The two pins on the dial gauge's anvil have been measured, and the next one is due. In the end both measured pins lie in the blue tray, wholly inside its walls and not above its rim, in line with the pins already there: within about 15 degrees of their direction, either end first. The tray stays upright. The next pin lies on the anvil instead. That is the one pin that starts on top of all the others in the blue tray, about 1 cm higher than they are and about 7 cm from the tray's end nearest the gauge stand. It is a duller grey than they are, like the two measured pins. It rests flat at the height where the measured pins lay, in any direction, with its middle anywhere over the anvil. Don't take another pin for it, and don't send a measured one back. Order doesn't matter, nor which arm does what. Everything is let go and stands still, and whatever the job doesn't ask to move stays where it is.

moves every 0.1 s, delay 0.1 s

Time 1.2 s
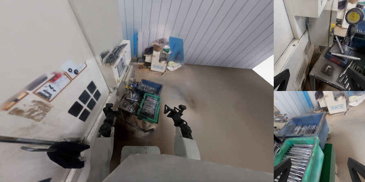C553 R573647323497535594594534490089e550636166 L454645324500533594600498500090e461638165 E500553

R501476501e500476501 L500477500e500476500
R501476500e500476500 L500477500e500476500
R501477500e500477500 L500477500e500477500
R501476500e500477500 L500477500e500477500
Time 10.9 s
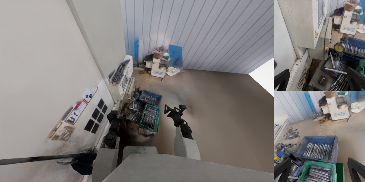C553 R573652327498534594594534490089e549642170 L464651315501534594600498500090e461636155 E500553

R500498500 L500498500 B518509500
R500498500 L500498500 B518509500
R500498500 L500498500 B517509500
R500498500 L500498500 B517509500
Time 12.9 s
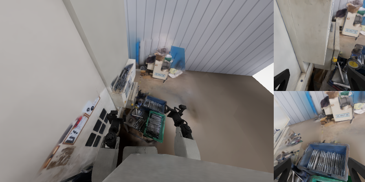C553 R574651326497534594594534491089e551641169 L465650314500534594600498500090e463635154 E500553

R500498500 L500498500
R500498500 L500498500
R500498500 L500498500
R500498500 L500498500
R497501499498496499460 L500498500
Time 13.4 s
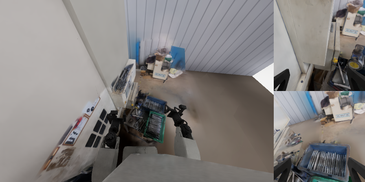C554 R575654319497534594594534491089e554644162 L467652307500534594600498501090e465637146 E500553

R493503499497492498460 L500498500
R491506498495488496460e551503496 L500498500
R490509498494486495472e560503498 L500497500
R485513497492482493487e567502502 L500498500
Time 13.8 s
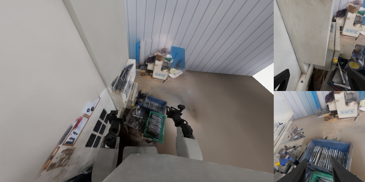C554 R572656318488538592595532499034e562645161 L467652307500534594600498501090e465637146 E500553

R483517496491479491500e566501507
R479519496491476490500e566499513 L500498500
R477521496491475490500e566498519 L500497500
R477524497491476488500e565496524 L500498500
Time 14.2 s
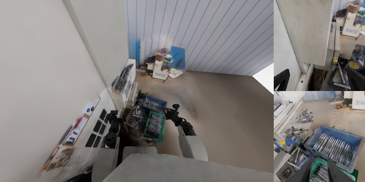C554 R564663316470550581595524520025e583646164 L467652307500534594600498501090e465637146 E500553

R476527497492476487500e564495530
R472530498493476486500e560494536
R471533498493476485500e555493542 L500498500
R469539499494476485500e546494547 L500498500
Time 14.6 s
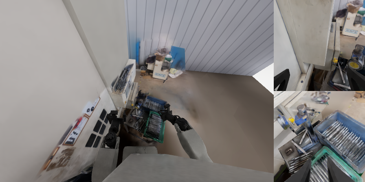C554 R553674314456562565588515546025e603645174 L467652307500534594600498501090e465637146 E500553

R468541502495477485500e535496551 L500498500
R468542505497481485500 L500498500
R467541508498484486500 L500498500
R463541507499485488500 L500498500
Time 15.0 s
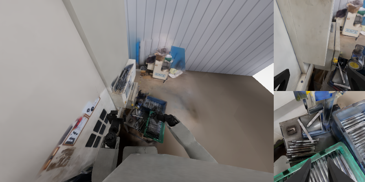C554 R538693312453576545571502570025e614645191 L467652307500534594600498501090e465637146 E500553

R463542508499486488500
R465540510500487489500 L500498500
R464537511501487490500 L500498500
R468532514501488491500 L500498500
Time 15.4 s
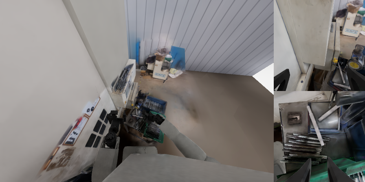C554 R523712312459584534555493583025e610647207 L467652307500534594600498501090e465637146 E500553

R472529515501489492500
R477523519501491493500 L500498500
R481519521500493494500 L500498500
R485513520499495495500 L500498500
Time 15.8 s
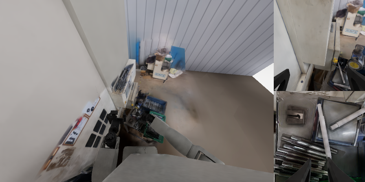C554 R513727315464589528541488591025e602649221 L467652307500534594600498501090e465637146 E500553

R487509519500496496500 L500498500
R492503512500497498500 L500498500
R495498504 L500498500
R498497501 L500498500
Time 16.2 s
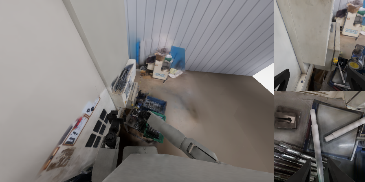C554 R510730321467591526536487592025e596649229 L467652307500534594600498501090e465637146 E500553

R499498499 L500498500
R499498499 L500498500
R499498499 L500498500
R500498499 L500498500
R500498499
L500498500
L500498500
L500498500
L500498500
L500498500
L500498500
R500498500 L500498500
R500498500 L500498500
R500498500 L500498500
R500498500 L500497500
R500498501 L500498500
R500498500 L500498500
R500498500 L500498500
R500498500 L500498500
R500498500
R500498500 L500498500
R500498500 L500498500
R497501500500498500500 L500498500
R494505501500497500500 L500498500
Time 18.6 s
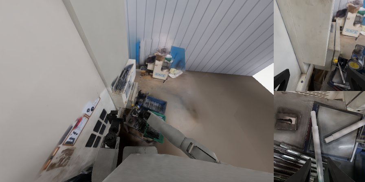C554 R509730321467591526535487593025e596649230 L467652307500534594600498501090e465637146 E500553

R495507501 L500498500
R498505504 L500498500
R497504504 L500498500
R497504504 L500498500
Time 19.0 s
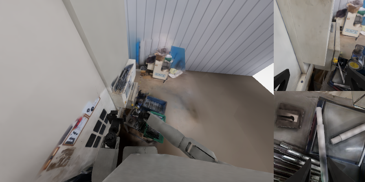C554 R509735320467591524533487594025e595649230 L467652307500534594600498501090e465637146 E500553

R498505504 L500498500
R498505504 L500498500
R497501503 L500498500
R497497503 L500498500
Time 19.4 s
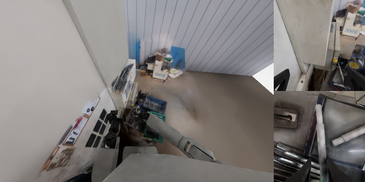C554 R509738320467591524533488594025e594649231 L467652307500534594600498501090e465637146 E500553

R497496503 L500498500
R497496503 L500498500
R497495503 L500498500
R497495503 L500498500
R498496502 L500498500
R500498500 L500498500
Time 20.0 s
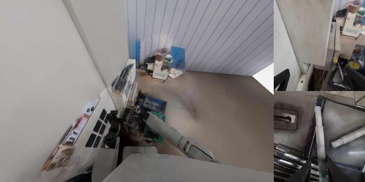C554 R508738321466591524533487594025e593649231 L467652307500534594600498501090e465637146 E500553

L500498500
L500498500
L500498500
R501499500 L500498500
L500498500
R501498500 L500498500
R500498500 L500498500
L500498500
R500498500 L500498500
R500497501 L500498500
R500498500 L500498500
L500498500
R500498500 L500498500
R500498500 L500498500
R500498500 L500497500
R500498500 L500497500
R500498500 L500498500
R500498500500500500474 L500498500
R500498500500499500474 L500498500
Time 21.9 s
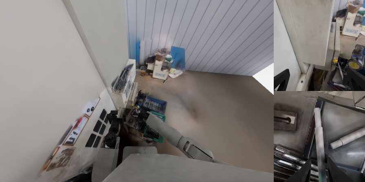C554 R508738321466591524533487594019e593649231 L467652307500534594600498501090e465637146 E500553

R500498500500499500488 L500498500
R500498500500500500489 L500498500
R499497500500500500489 L500498500
R500498500
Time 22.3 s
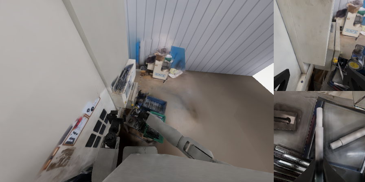C554 R508738321466591525533487594011e593649231 L467652307500534594600498501090e465637146 E500553

L500498500
R500498500 L500498500
R500489499500501501490 L500498500
R501482497 L500498500
R503472492501504502490 L500498500
R506468487502507503490 L500498500
R512462480502511505490 L500498500
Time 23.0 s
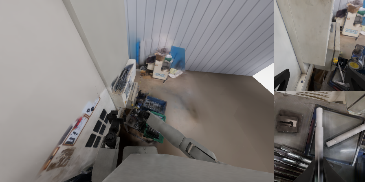C554 R508729321465590528536486592011e596649228 L467652307500534594600498501090e465637146 E500553

R516460475501514507490 L500498500
R523460476501518508490 L500498500
R528463478501521508490 L500498500
R533474485502523508490e489502437 L500498500
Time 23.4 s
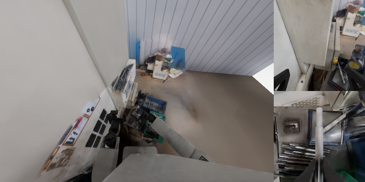C554 R515713316464585538556487582011e601650211 L467652307500534594600498501090e465637146 E500553

R536482492502524508490e479502439 L500498500
R537490501502527508490e467503447
R535495506501528508490e460503457 L500498500
R527498511501526507490 L500498500
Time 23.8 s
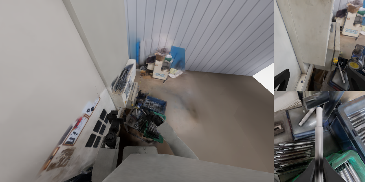C554 R532707318473581552580489558011e595651194 L467652307500534594600498501090e465637146 E500553

R520498515501523506490 L500498500
R518497522501523505490 L500498500
R519498526500524504490 L500498500
R520500529498524504490 L500498500
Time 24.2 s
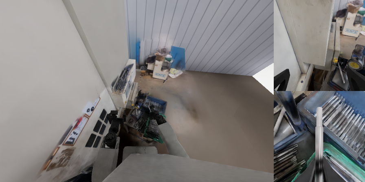C554 R544708326489579560596493527011e577653189 L467652307500534594600498501090e465637146 E500553

R518501531497524504490 L500498500
R517501533496523504490 L500498500
R516502534496522504490 L500498500
R512502532496519504490e476495541 L500498500
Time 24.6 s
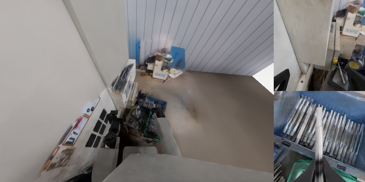C554 R556710337507582557600496494011e558653198 L467652307500534594600498501090e465637146 E500553

R501499520498509503490e501498525 L500498500e500498500
R507500519498508502490 L500498500
R519503518497512501490 L500498500
R512503512497508501490e503497519 L500498500e500498500
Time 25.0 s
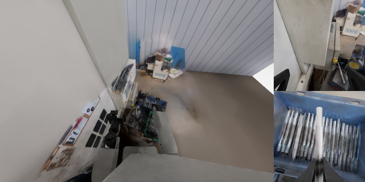C554 R561712346514585551597498476011e553652209 L467652307500534594600498501090e465637146 E500553

R498497516499506503490e508498519 L500498500
R503499516499506502490 L500498500
R521501514498509499490 L500498500
R508499509499505501490 L500498500
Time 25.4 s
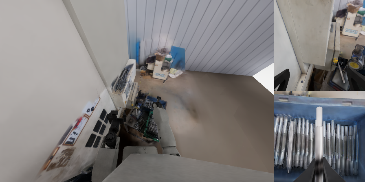C554 R564714351517587546594499466011e552652217 L467652306500534594600498501090e465637146 E500553

R497496505e505498505 L500498500
R492497502e506499500 L500498500
R499498500 L500498500
R507498500 L500498500
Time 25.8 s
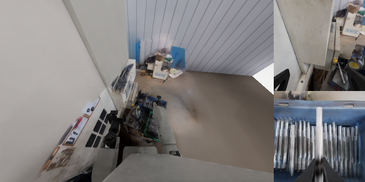C554 R562714353516588546593501464011e552651220 L467652306500534594600498501090e465637146 E500553

R505497500 L500498500
R500497500 L500498500
R499498500 L500498500
R499498500 L500498500
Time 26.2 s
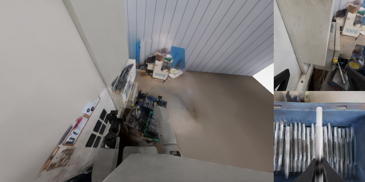C554 R564714353518587545593500463011e553651220 L467652306500534594600498501090e465637146 E500553

L500498500
L500498500
L500498500
L500498500
L500498500
L500498500
R500498500
L500498500
L500498500
L500498500
R500498500 L500498500
L500498500
L500498500
R500498500 L500498500
R500498500 L500498500
R500498500 L500498500
R500508501498500500490 L500498500
R501518501497500501490 L500498500
R501525502496500502490e519499513 L500498500
R501527503495500502490e524499515 L500498500
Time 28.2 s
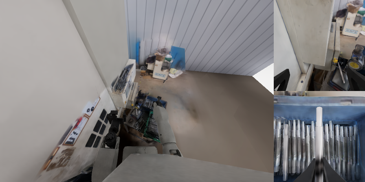C554 R563719352517589543593501463011e554651222 L467652306500534594600498501090e465637146 E500553

R508524504495499500490 L500498500
R510519505496500500490 L500498500
R503515504 L500498500
R499514503499500502490e515497511 L500498500
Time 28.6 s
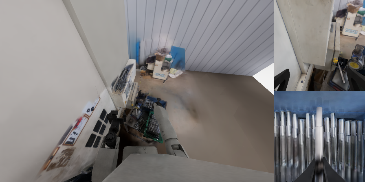C554 R565730353516592537593499463011e560651227 L467652306500534594600498501090e465637146 E500553

R498511502e517498508 L500498500
R506508502498500500490 L500498500
R510502502 L500498500
R506500501 L500498500
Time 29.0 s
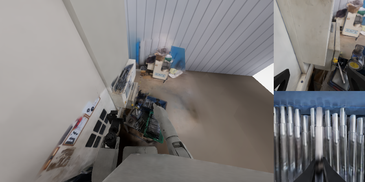C554 R563734353513592536593501463011e564651230 L467652307500534594600498501090e465637146 E500553

R502499500 L500498500
L500498500
L500498500
L500498500
L500498500
R500498500 L500498500
R499498500 L500498500
hold
R500498500 L500498500
R500498500 L500498500
R499498500 L500498500
R500498500 L500498500
L500498500
R500498500 L500498500
R500498500 L500498500
L500498500
R500498500 L500498500
R500498500
L500498500
L500498501
R500498500 L500498500
L500498500
hold
R500498500500500499515 L500498500
R500498500500500500515 L500498500
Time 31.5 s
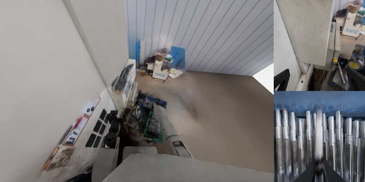C554 R564735354514592536593501463012e564651231 L467652306500534594600498501090e465637146 E500553

R500498500500500500513
R499498500 L500498500
R499498500
R499498501 L500498500
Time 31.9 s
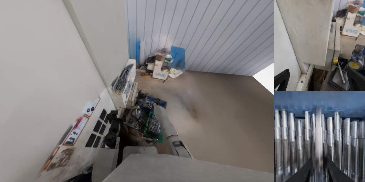C554 R565734354514592535593500463025e564651231 L467652306500534594600498501090e465637146 E500553

R499498500 L500498500
R498488500502500500500 L500498500
R497477500503499499500 L500498500
R493466500505497498500
R490461499507496497500e511503480
R478459491510493496500e515505470 L500498500
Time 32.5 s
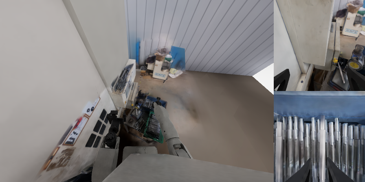C554 R562725355514590541594501465025e565652226 L467652306500534594600498501090e465637146 E500553

R474460484512491495500 L500498500
R469471471512490495500 L500498500
R462481463511488496500
R457493457511487498500 L500498500
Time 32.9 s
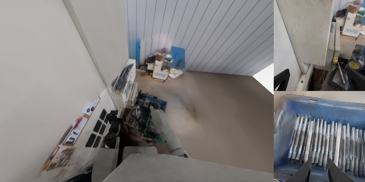C554 R548710349511581558598502479025e569654212 L467652307500534594600498501090e465637146 E500553

R459499456511487499500 L500498500
R462507457511488498500 L500498500
R463512458511488498500
R463519466509490498500 L500498500
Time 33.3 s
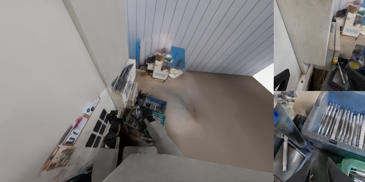C554 R528710332499570572600503498025e575654197 L467652307500534594600498501090e465637146 E500553

R463525473508491498500 L500498500
R467528487507494497500 L500498500
R483514498504497498500e497499508 L500498500e500498500
R494501504e505499511 L500498500e500498500
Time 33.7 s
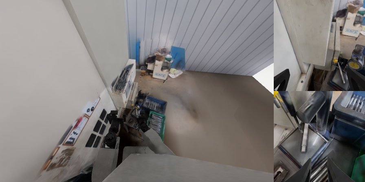C554 R514721321492563577599500510025e577654193 L467652307500534594600498501090e465637146 E500553

R488502508505499500500 L500498500
R485514512507498498500 L500498500
R482522511505497498500 L500498500
R479515511504497500500 L500498500
